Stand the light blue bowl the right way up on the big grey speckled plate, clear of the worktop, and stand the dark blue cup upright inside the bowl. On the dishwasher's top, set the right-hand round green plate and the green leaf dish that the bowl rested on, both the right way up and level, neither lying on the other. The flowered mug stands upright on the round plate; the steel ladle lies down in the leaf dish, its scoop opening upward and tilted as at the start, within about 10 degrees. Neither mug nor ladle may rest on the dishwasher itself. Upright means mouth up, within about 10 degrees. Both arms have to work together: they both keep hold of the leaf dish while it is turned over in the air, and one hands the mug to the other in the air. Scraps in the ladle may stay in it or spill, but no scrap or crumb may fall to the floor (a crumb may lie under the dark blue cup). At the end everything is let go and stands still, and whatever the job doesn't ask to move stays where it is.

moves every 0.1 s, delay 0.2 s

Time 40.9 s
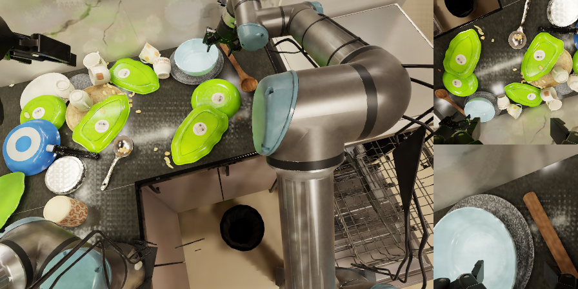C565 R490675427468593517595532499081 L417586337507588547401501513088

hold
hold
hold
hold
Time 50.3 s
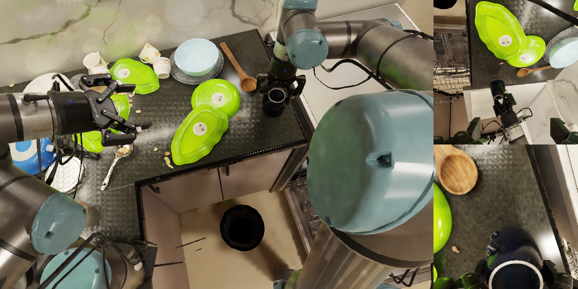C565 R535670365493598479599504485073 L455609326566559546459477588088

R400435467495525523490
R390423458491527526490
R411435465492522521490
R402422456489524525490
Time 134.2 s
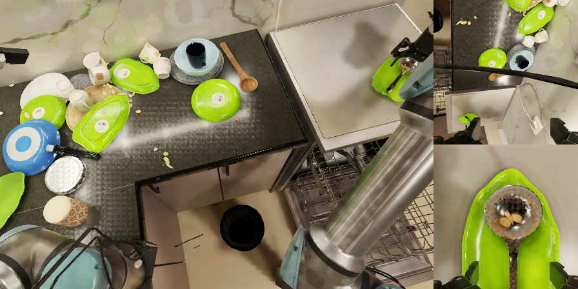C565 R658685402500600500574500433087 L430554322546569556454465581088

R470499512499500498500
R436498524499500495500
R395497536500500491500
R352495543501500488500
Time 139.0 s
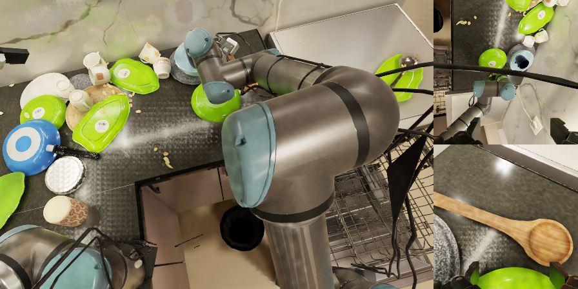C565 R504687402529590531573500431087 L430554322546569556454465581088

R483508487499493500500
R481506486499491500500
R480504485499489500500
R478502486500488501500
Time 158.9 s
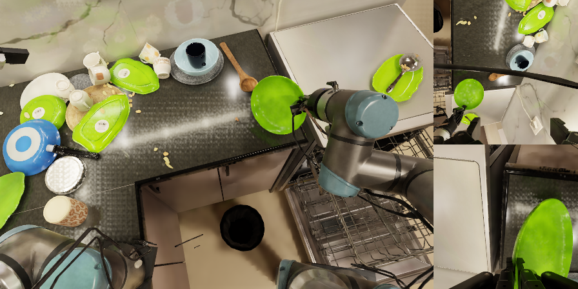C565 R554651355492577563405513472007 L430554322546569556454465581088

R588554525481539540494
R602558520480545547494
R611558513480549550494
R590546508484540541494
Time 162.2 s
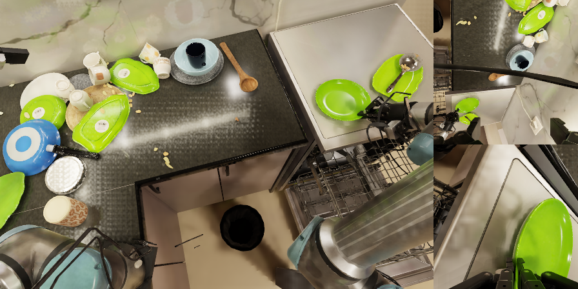C565 R613690363464578551450437560007 L430554322546569556454465581088

R504492495500500500518
R506489491500500500518
R506490491500500500514
R507487490
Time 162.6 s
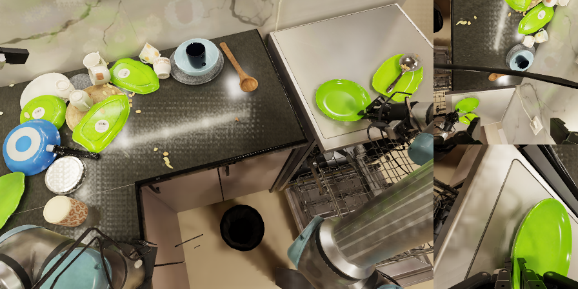C565 R614689362464578551450437560018 L430554322546569556454465581088

R507485490
R507482490
R506483491
R505487494
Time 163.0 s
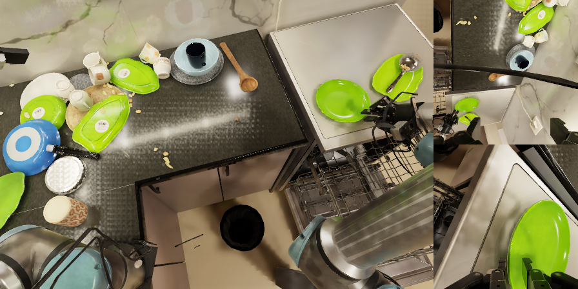C565 R615686360463578551450437560025 L430554322546569556454465581088

R503491496
R502495498
R501497499
hold
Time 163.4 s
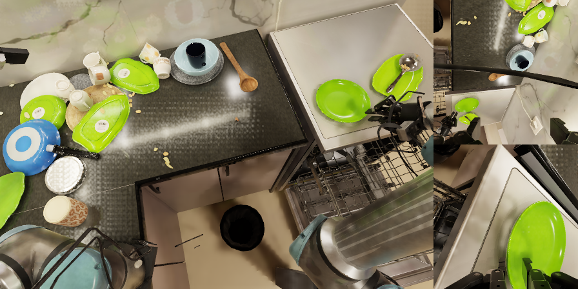C565 R617683358463578551450437560025 L430554322546569556454465581088

hold
hold
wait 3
R499494499500500500540
R498489498500500500540
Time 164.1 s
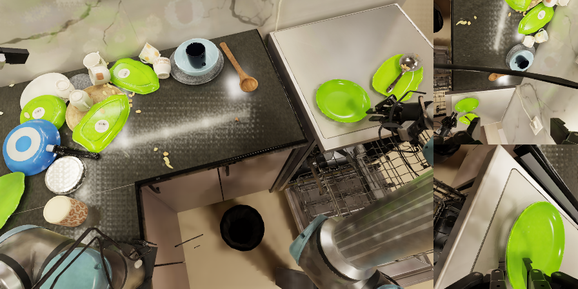C565 R617682358463578551450437560025 L430554322546569556454465581088

R496483497500500500540
R495480497500500500540
R495478496500500500540
R494477495500500500540
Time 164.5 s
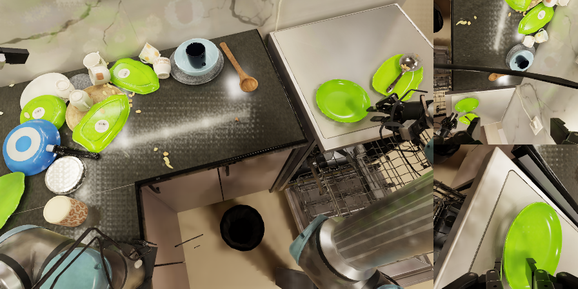C565 R616680358464578551450437560041 L430554322546569556454465581088

R494477495499500500525
R494477495499500500523
R495482496499500500518
R496487497500500500507
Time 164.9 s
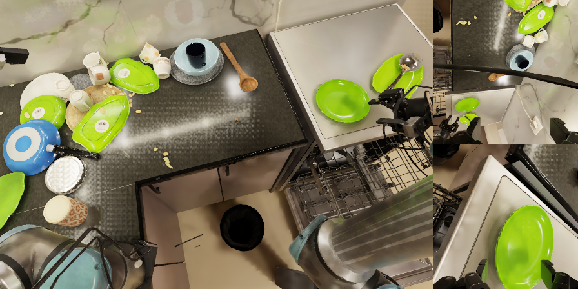C565 R615674357464578551450437560075 L430554322546569556454465581088

R498492499
R499496500
hold
hold
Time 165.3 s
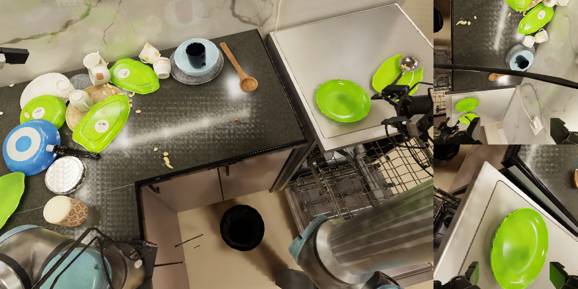C565 R614671356464578551450438560088 L430554322546569556454465581088

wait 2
R494501502499499501500
R478502507497498503500
R453503514493495506500
R422504521488492510500
R390506524483489512500
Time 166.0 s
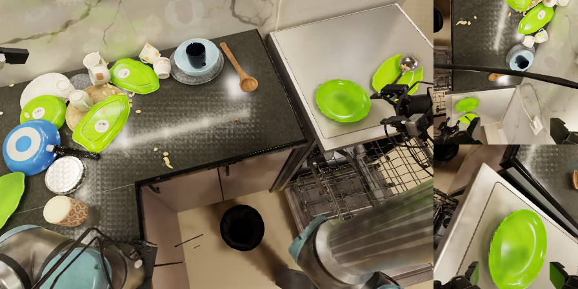C565 R612670357463578550450437560088 L430554322546569556454465581088

R360507522478486514500
R384506516481489511500
R367506508478487510500
R351505496474486509500
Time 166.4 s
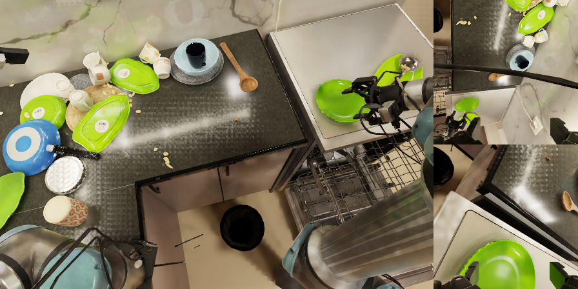C565 R589671362452579537451440563088 L430554322546569556454465581088

R379504494479488507500
R361503482475487505500
R398502483481490503500
R380502471477488501500
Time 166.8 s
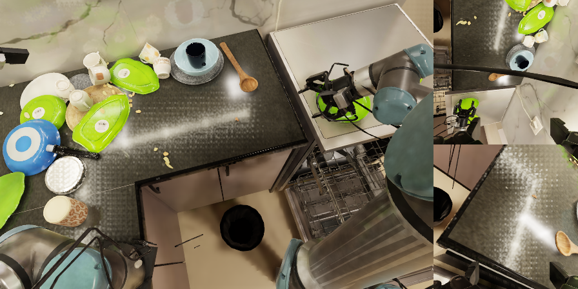C565 R557672363442580517448448568088 L430554322546569556454465581088

R367502457475486499500
R392501462479488499500
R384501451478487497500
R388500443478487495500
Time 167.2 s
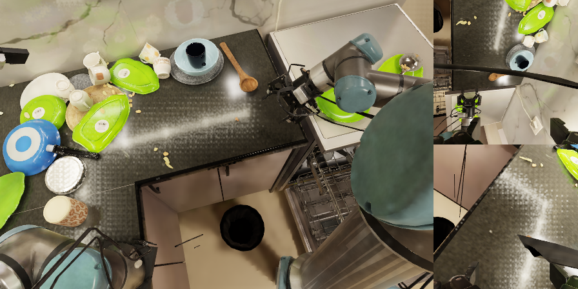C565 R528673357440580496442460571088 L430554322546569556454465581088

R391499438478487493500
R403499439480489493500
R426499450485491493500
R452500465490494495500
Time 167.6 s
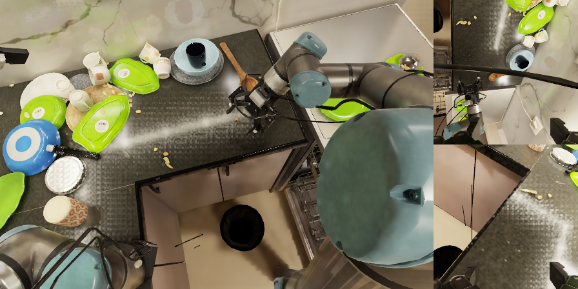C565 R501672344444579475434475571088 L430554322546569556454465581088

R472500479494496497500
R486501489497498498500
R493501495
R497501498
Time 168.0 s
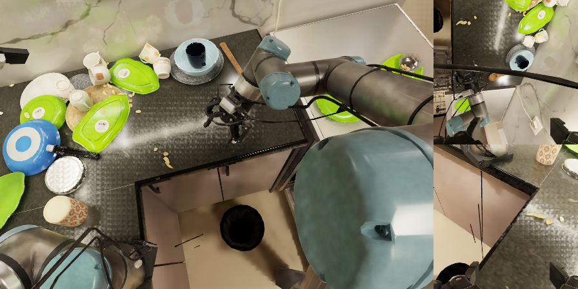C565 R487672334449578464429485569088 L430554322546569556454465581088

hold
hold
hold
hold
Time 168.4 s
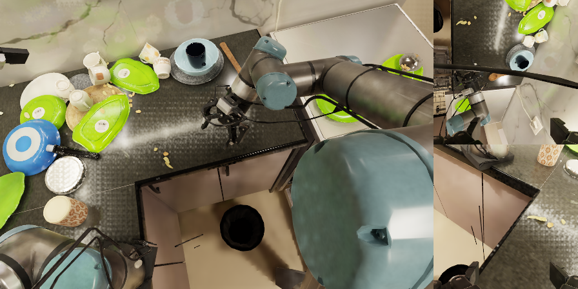C565 R486672333450578463428486568088 L430554322546569556454465581088

R494500501
R476498503500497497500
R448496504500494494500
R412494502501491491500
R375492494502488488500
R393493492502490490500
R368492477504489489500
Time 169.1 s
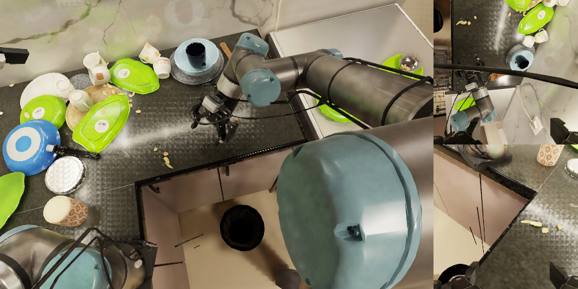C565 R475672334455580461425490565088 L430554322546569556454465581088

R400494479503492492500
R373493460505491491500
R402495466504493493500
R375494444505492492500
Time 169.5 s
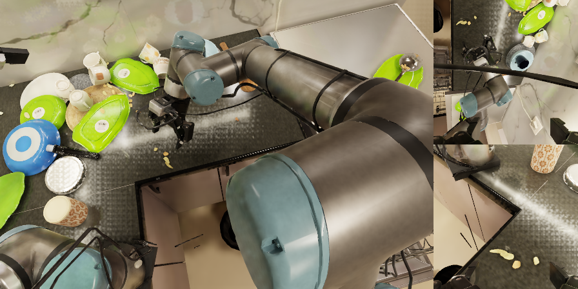C565 R446670331466585460419495558088 L430554322546569556454465581088

R404495453504494494500
R382494430505492493500
R410496443504494495500
R395495422506493495500
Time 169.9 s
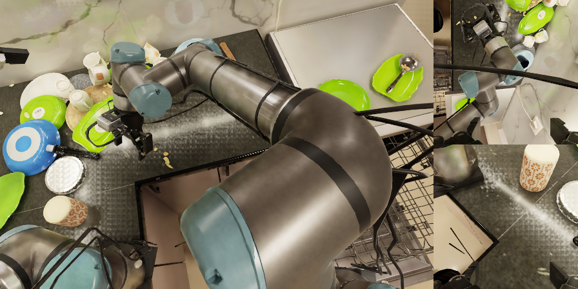C565 R420669320474588461415498553088 L430554322546569556454465581088

R421496438504495497500
R413496423505495497500
R418496419505495497500
R430496427504496498500
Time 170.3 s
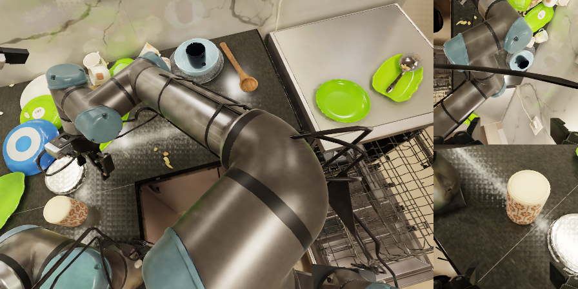C565 R396668304480591463412500548088 L430554322546569556454465581088

R450497445503497498500
R470498465502498499500
R484499481
R493500491
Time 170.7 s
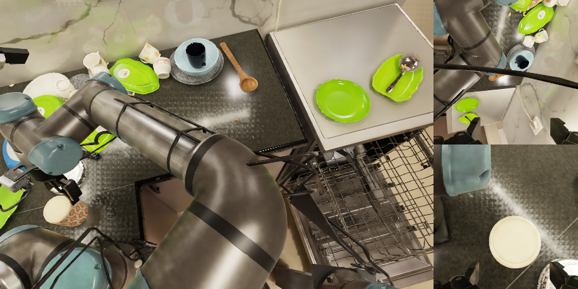C565 R379667288483592466411500545088 L430554322546569556454465581088

R497500496
R499500498
hold
hold
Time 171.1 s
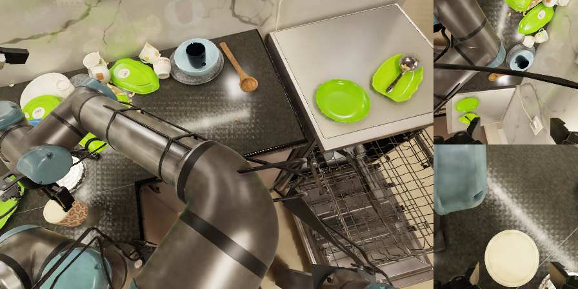C565 R377667284484593467410500544088 L430554322546569556454465581088

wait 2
R498511497
R495532488
R494543484
R495539484
R497528488
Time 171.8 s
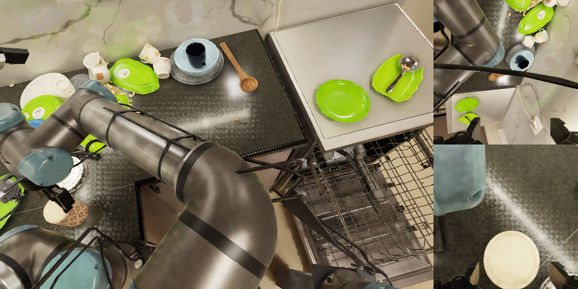C565 R376669283484593467410500544088 L430554322546569556454465581088

R498517493
R499509496
R500505498
R500502499
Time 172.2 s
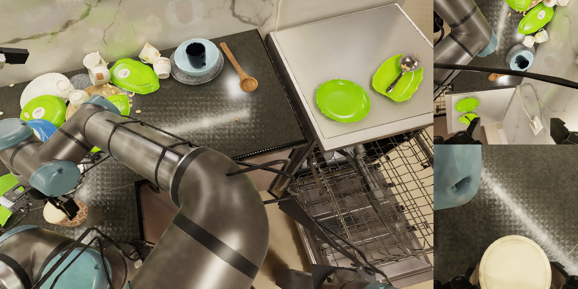C565 R375677280484593467410500544088 L430554322546569556454465581088

hold
hold
hold
hold
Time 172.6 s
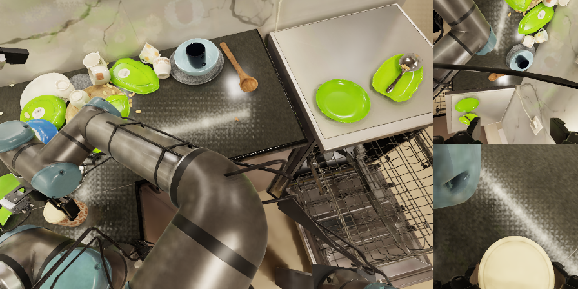C565 R375678280484593467410500544088 L430554322546569556454465581088

R500498500500500500460
R500497500500500500460
R500491501500500500460
R500485501
R500484501500500500460
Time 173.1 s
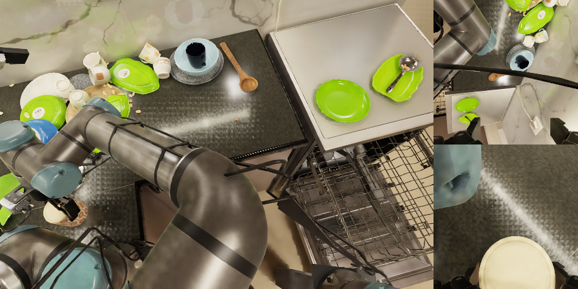C565 R375678280484593466410500544084 L430554322546569556454465581088

R499480501500500501460
R499478501500500501460
R499476501
R499474501
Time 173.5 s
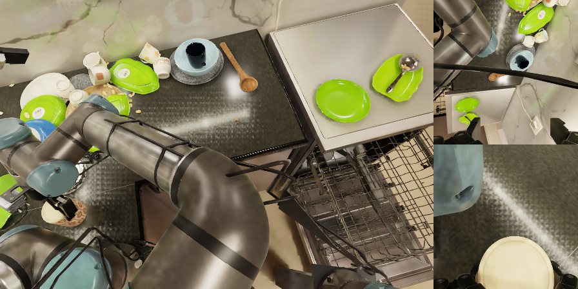C565 R375675280484593466410501544079 L430554322546569556454465581088

R499478501
R499483501
R500489501
R500493501
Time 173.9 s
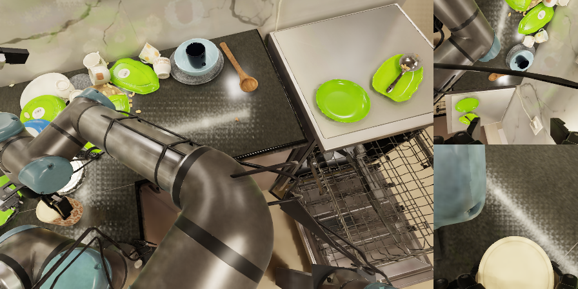C565 R375670280484593466410501544079 L430554322546569556454465581088

R500495501
R500496501
R499497501
R499498500
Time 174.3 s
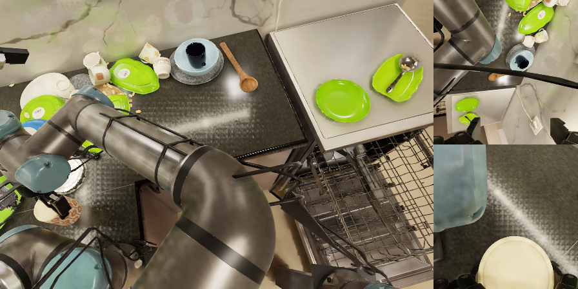C565 R375668280484593466410501544079 L430554322546569556454465581088

hold
hold
hold
hold
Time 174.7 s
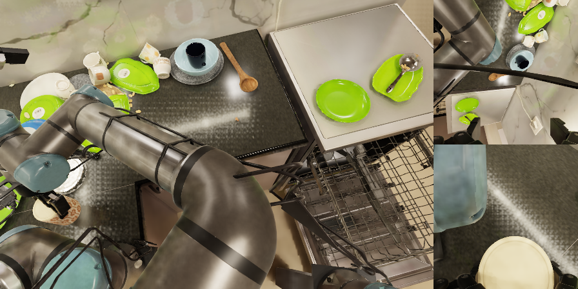C565 R375667280483593466410500544079 L430554322546569556454465581088

R506496506
R522485524496501502490
R548467549492503505490
R580447574487505510490
R572453565489505509490
R595438577487507514490
R573453556490506511490
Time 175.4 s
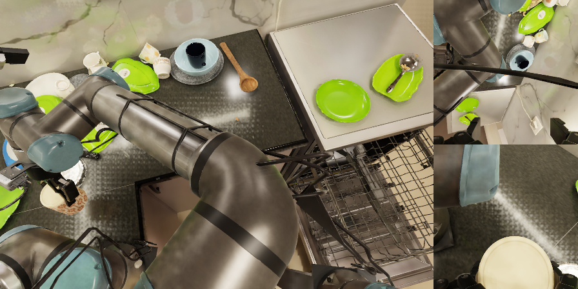C565 R384661290479590462411499546079 L430554322546569556454465581088

R597439565488508516490
R576453548491507513490
R601439556490510519490
R578453542493508515490
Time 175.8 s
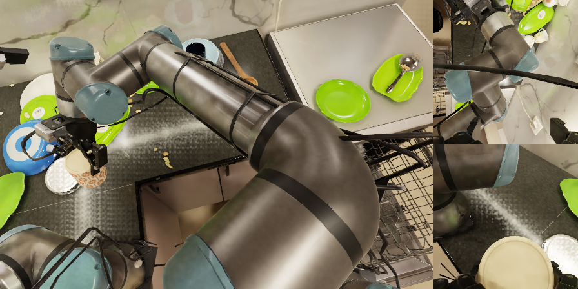C565 R404647306468583455414494551079 L430554322546569556454465581088

R600441546493512521490
R613433546495516525490
R593445536496514521490
R599443533498517524490
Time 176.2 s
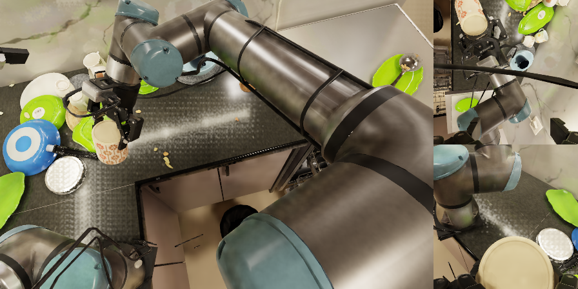C565 R426634318453574452420486558079 L430554322546569556454465581088

R594447527500517524490
R588452523502517523490
R571461517502515519490
R548474511502511513490
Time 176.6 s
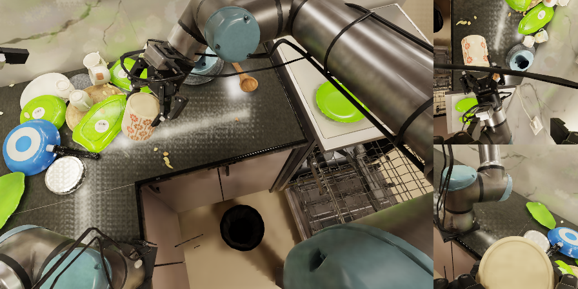C565 R450619327433562458432473568079 L430554322546569556454465581088

R529486506501507508490
R515493503500504504490
R507498501
R504500500
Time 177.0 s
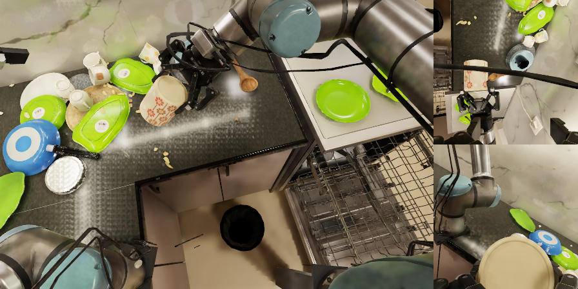C565 R463611330422553467444463574079 L430554322546569556454465581088

hold
hold
hold
hold
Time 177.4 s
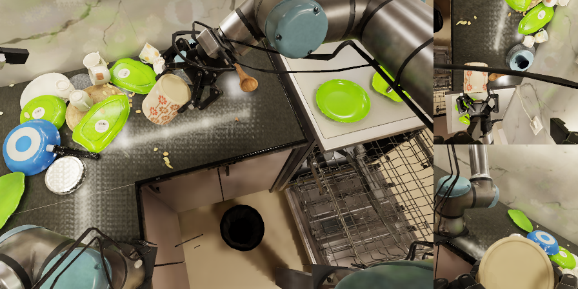C565 R465611331421552468445463575079 L430554322546569556454465581088

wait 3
L502503502
L508513507500501498500
L516528514499502496500
L526546521499503494500
L536564525499505493500
L543580525499506491500
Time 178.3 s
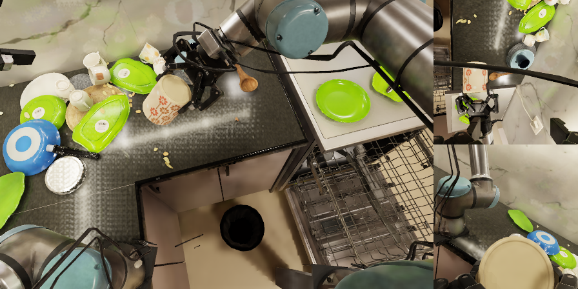C565 R465611331421552468445463575079 L432557323547569556454465582088

L547592520499507490500
L548600512498507489500
L545602503498507489500
L541599494498507490500
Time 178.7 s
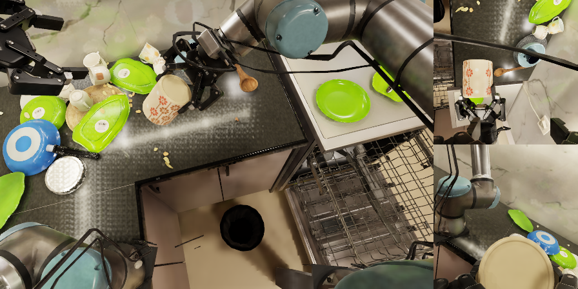C565 R465611331421552468445463575079 L441574329554565553456469584088

L534591487498506491500
L527577484498505493500
L519558485498504494500
L512538489499503496500
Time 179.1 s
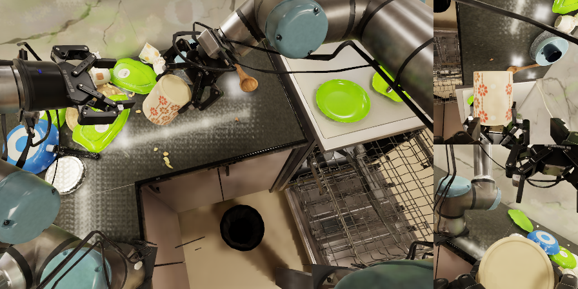C565 R465611331421552468445463575079 L451597329562561549458474587088

L506522493499502498500
L503511496
L501506498
L501503499
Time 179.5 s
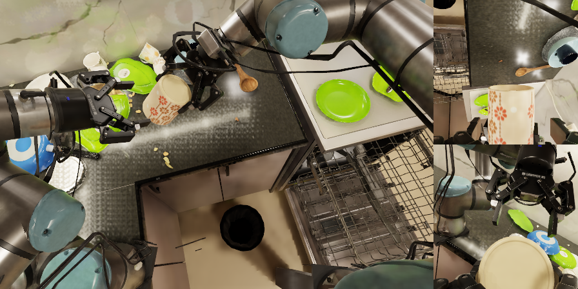C565 R465611331421552468445463575079 L455608327566559546459476588088

L501502499
hold
hold
hold
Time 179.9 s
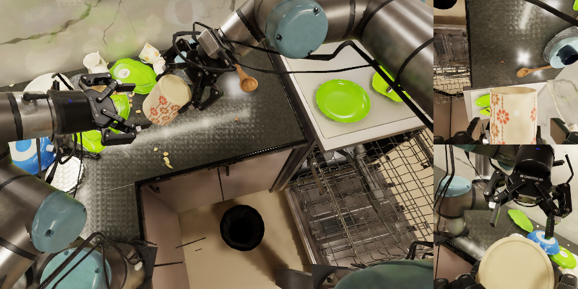C565 R465611331421552468445463575079 L455609326566559546460477588088

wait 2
R488490493
R468472479
R458463471
R462466474
R473475481
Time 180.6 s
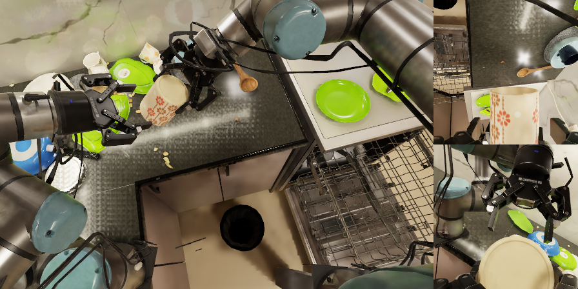C565 R462609329421552467445464575079 L455610326566559546460477588088

R484485488
R492491494
R496495497
R498497499
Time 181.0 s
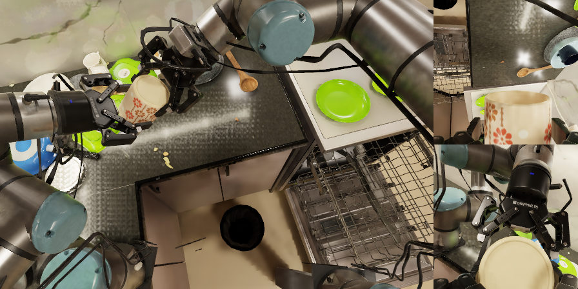C565 R455603324421552467445464575079 L455610326566560546460477589088

R499498499
hold
hold
hold
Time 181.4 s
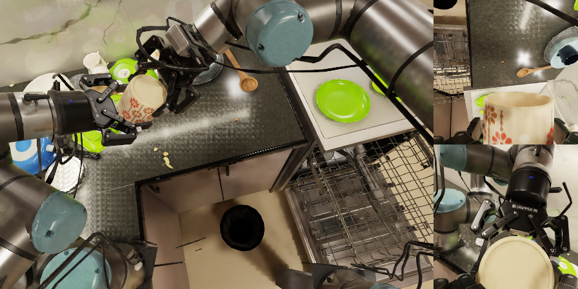C565 R454602323421552468445463575079 L455610326566559546460477588088

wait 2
L500500500500500500460
L499499500500500500460
L499499500500500500460
hold
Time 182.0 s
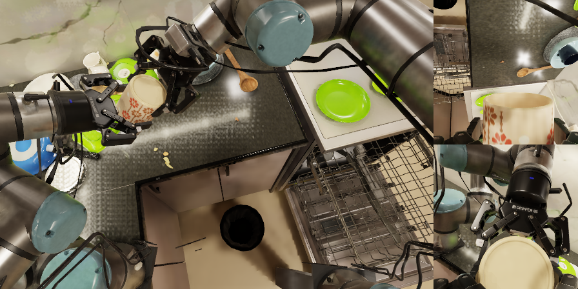C565 R454602323421552468445463575079 L455609326566559546460477588088

L500500499500500500460
L501500499500500500460
R501500501500500500514 L501500499500500500460
R501500501500500500508
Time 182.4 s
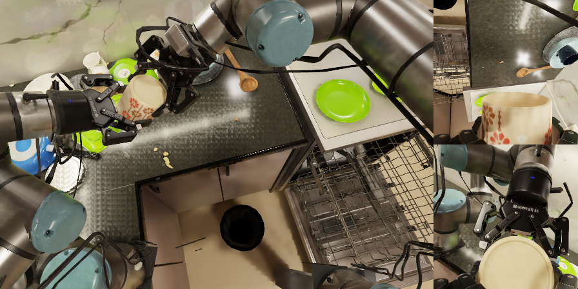C565 R454602323421552468445463575079 L455609326566559546459476588080

R505495502500500500508
R508491502500500500508
R512486503501500500508
R513484501
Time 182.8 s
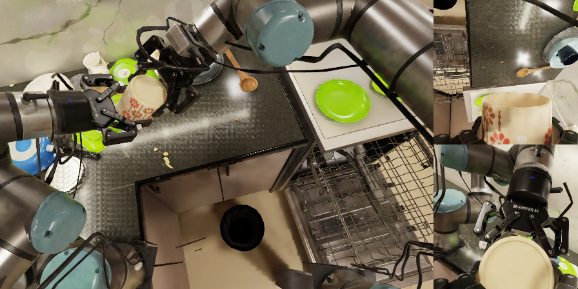C565 R454601323421552467445463575084 L455609326566560546459477588080

R514482501
R515481501
R516481502
R516481502
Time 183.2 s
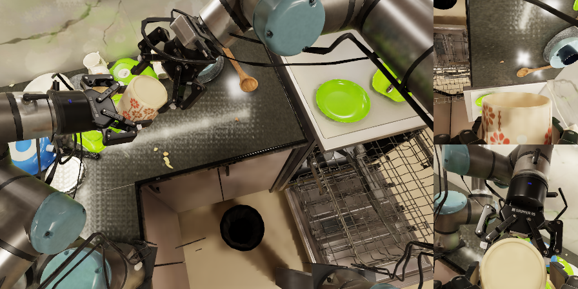C565 R457598324421552468445463575087 L455609326566559546460477588080

R513488502506496499500 L500500500491492493490
R510495502512492499500 L500500500481484487490
R507502502518489499500 L500500500467471477490
R506507502522486499500 L500500501456461470490
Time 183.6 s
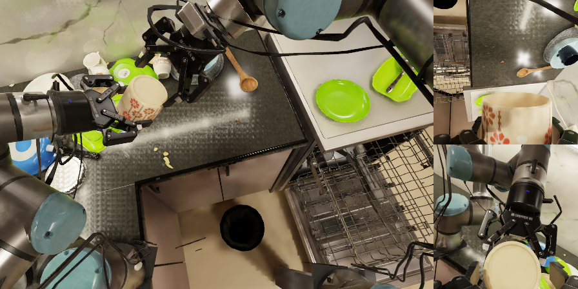C565 R461594324421552468444462574087 L455609326566559546458479588080

R505509502524485499500 L500500501447453464490
R504510501525485499500 L500500501442448460490
R504510502526484498500 L500500501439446458490
R503511502526484498500 L500499500437444457490
